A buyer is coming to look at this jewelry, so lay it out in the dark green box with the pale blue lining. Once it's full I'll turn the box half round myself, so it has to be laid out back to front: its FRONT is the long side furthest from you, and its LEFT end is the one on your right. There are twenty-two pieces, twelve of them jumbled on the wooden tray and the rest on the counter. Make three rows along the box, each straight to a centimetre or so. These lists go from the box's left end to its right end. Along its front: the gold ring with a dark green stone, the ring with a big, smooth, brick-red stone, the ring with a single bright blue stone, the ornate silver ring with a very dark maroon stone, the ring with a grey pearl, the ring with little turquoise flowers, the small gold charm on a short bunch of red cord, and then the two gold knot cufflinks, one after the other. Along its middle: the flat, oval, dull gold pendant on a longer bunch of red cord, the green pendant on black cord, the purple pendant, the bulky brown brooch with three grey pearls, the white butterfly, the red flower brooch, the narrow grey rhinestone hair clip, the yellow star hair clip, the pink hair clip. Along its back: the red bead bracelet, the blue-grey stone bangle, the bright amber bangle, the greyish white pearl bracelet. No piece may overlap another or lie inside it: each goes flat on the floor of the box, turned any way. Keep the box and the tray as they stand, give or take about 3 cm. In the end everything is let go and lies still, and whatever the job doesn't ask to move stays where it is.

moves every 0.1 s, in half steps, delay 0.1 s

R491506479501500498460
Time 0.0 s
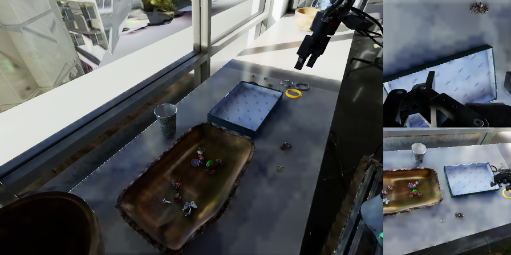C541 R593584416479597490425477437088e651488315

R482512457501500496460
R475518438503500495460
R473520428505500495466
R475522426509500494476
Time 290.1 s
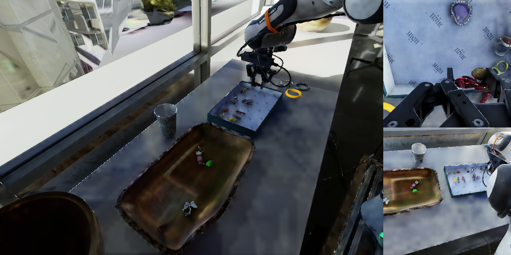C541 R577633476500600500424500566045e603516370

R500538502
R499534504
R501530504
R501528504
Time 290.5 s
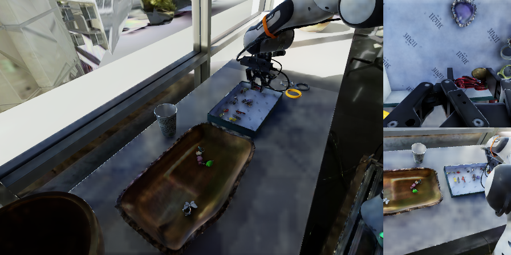C541 R577638475500600500425500566045e602518372

R501522504
R499520504
R499518504
R500516502
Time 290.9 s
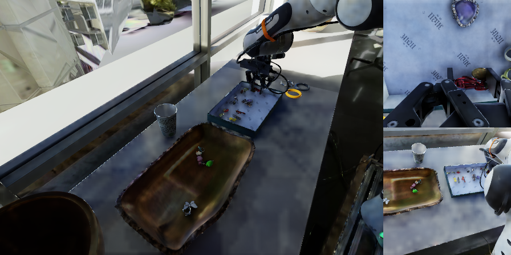C541 R577640475500600500425500566045e602519372

R500516500
R500512500
R500510500
R500508502
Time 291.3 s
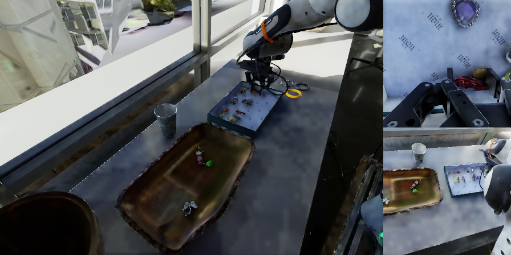C541 R577641475500600500425500566045e601519373

R500508502
R502506501
R502504501
hold
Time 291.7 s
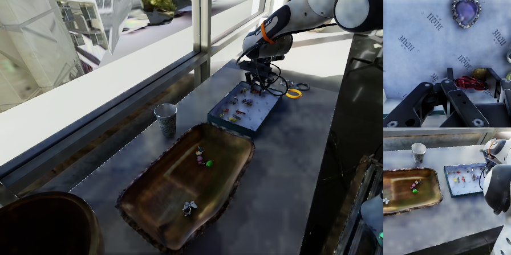C541 R577642475500600500425500566045e601520373

hold
hold
hold
R500498500500502500514
R500498500500502500513
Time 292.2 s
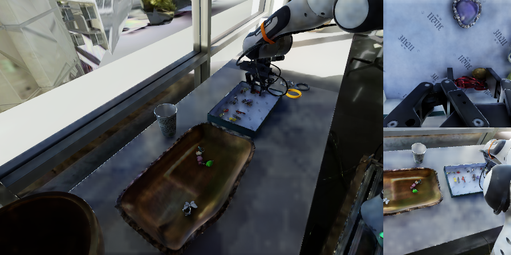C541 R578643475500600500425500566045e601520373

R500498502500502500513
R500498502500502500506
hold
hold
